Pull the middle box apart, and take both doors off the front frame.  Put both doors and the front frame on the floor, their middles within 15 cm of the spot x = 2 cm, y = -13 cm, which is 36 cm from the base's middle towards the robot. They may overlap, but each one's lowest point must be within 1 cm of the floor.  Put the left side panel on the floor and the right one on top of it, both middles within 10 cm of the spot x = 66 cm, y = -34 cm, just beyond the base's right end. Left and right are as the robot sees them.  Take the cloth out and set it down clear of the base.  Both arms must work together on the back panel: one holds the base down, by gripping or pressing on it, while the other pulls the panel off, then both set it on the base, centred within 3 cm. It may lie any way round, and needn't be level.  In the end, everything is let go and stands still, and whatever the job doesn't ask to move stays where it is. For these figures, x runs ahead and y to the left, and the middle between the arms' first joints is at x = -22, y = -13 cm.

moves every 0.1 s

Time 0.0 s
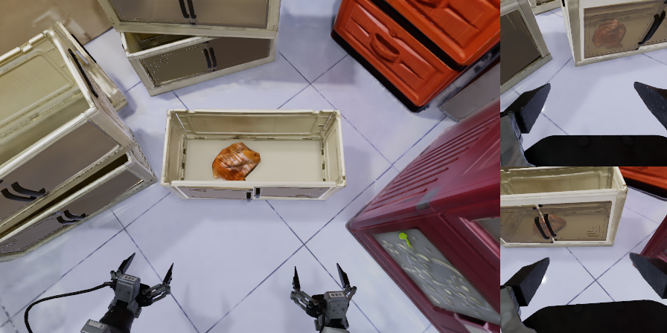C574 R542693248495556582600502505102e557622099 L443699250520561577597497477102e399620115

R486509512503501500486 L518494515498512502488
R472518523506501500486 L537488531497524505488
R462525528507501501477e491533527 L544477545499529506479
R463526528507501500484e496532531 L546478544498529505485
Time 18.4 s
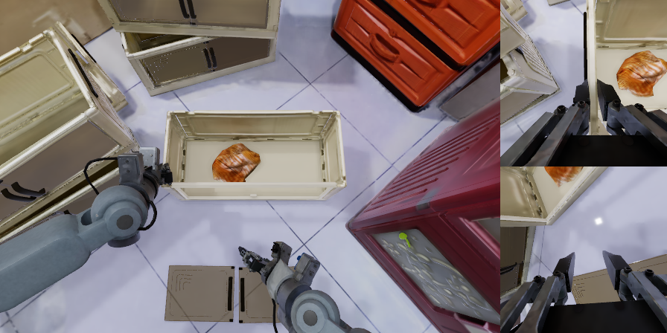C574 R499721257451576543569564467040e601632168 L445698311500584555600499502011e372616219

R505483526515516516505 L499500501500500501490
R506485527515517516507e489509470
R506485528516517516505e481515471
R504486526515517517506 L498503499
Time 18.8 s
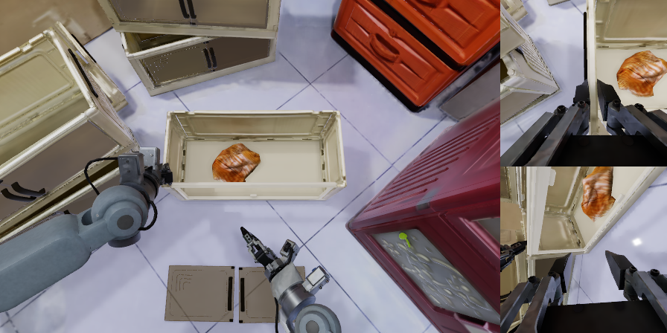C574 R500711269449549571543586472047e596635158 L445698311499584555600499502011e372616219

R506486528515517517500 L498506496
R506486529515518517507 L498508494
R506487528515518516505 L498510492
R506488528515516515507 L498510492
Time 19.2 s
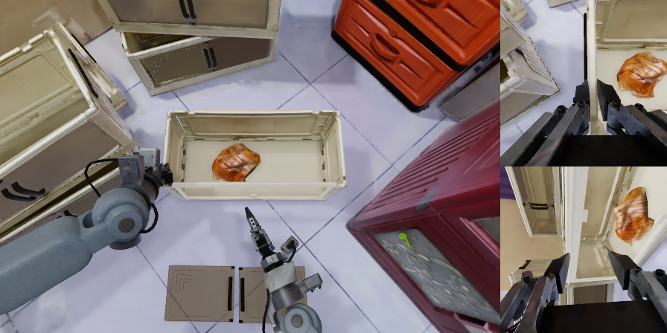C574 R502702282460518590514598487053e582645153 L445698311499583556600499502011e372616218

R506489528514516515505 L498511491
R503495528509511510500e457520505 L498511491
R498499527504506505500 L498510491
R499500527502503502500 L498510492
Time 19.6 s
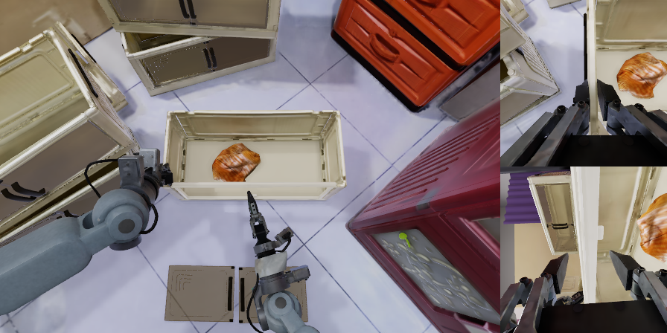C574 R502699293471503596500600497057e567652155 L445698311499582557600499502011e372616218

R495500525 L498510492
R495500517 L498510491
R497500511 L498510491
R498502505 L498510492
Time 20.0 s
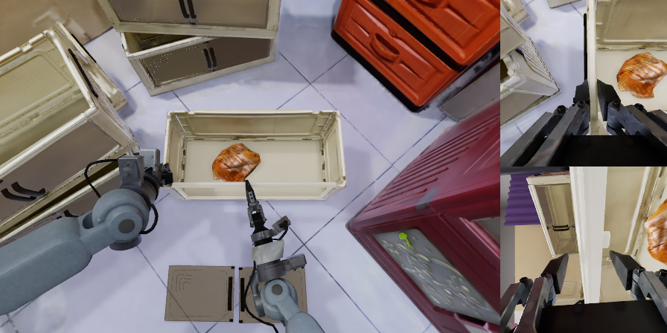C574 R501699299472502596500600498057e564654160 L445698311499582557600499502011e372616218

R499501502 L498510492
R499501500500500500460 L498510491
R499501499500500500460 L498510491
R499501500500500500460 L498510492
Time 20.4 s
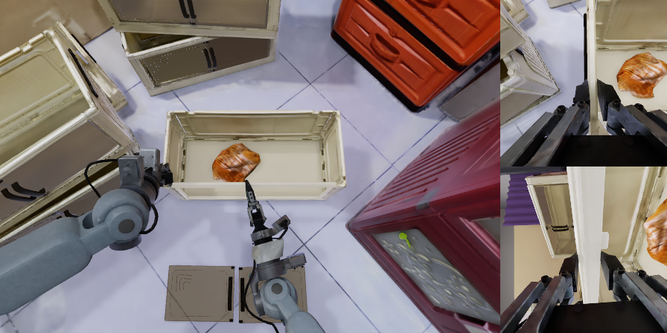C574 R501699299472502596500600498028e564654161 L445698311499582557600499502011e372616218

R499500500500500500471 L498510492
R499499500500500500473 L498510491
R499499500500500500473 L498510491
R499499500500500500473 L498510492
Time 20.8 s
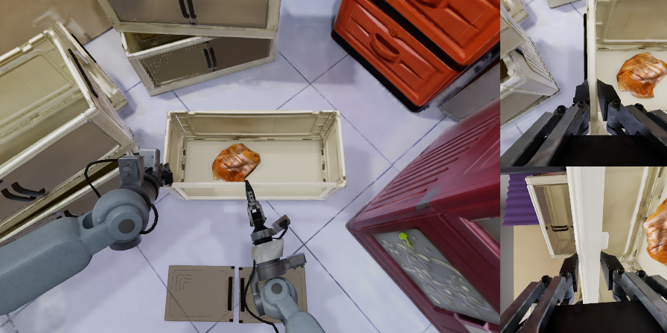C574 R501699300472502596500600498028e564654161 L445698311499582557600499502011e372616218

L498510492
L498510491
L498510491
L498510492
L498510492
L498510491
L498510491
L498510492
R499494501 L498512491
R498489503 L498513490
R498490503 L497513490
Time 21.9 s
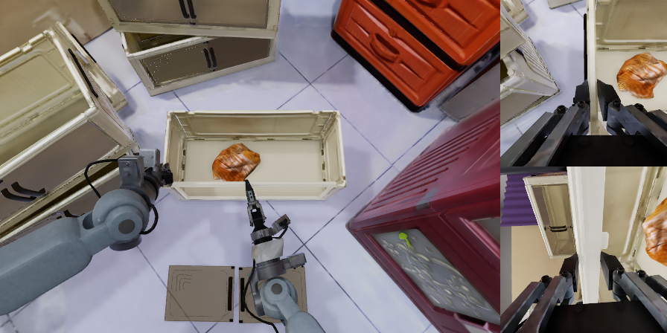C574 R501699300472504596501600496028e565653160 L445698312499582557600499502011e372616218

R497486503 L497513490
R497483503 L497512490
R497481503 L497512490
R497483503503500501490 L498513490
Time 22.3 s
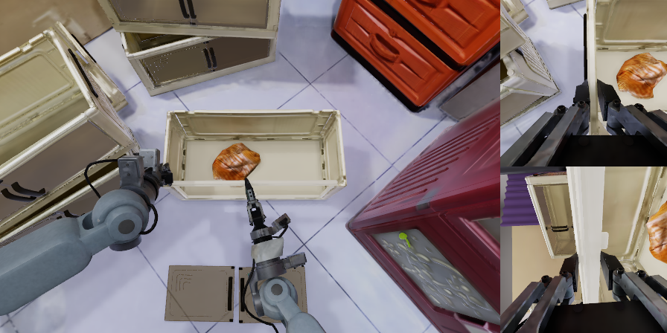C574 R501695300472504596500600496028e566653160 L445698312500582557600499502011e371616218

R498486503 L497513490
R499492501 L497512490
R499492500 L497512490
R500493500e507498502 L497513490
